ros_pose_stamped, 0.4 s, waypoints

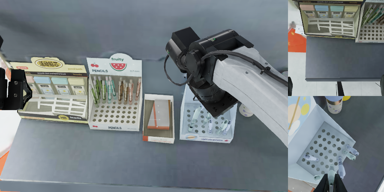R 341 -165 193, 27 -40 -88, -87 -49 -5, 9. L 276 287 324, 49 -2 -87, -1 -100 1, 98. Camera 10 16 706, 56 0 -83, 0 -100 0
right_pose: {position: {x: 0.3410, y: -0.1647, z: 0.1935}, orientation: {x: 0.832, y: -0.495, z: 0.226, w: 0.106}}
right_gripper: {position: 0.0090}
left_pose: {position: {x: 0.2758, y: 0.2870, z: 0.3239}, orientation: {x: 0.968, y: -0.003, z: 0.251, w: 0.007}}
left_gripper: {position: 0.0982}

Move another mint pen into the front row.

right_pose: {position: {x: 0.3417, y: -0.1654, z: 0.1824}, orientation: {x: 0.839, y: -0.490, z: 0.210, w: 0.109}}
right_gripper: {position: 0.0000}
left_pose: {position: {x: 0.2758, y: 0.2870, z: 0.3242}, orientation: {x: 0.968, y: -0.003, z: 0.252, w: 0.008}}
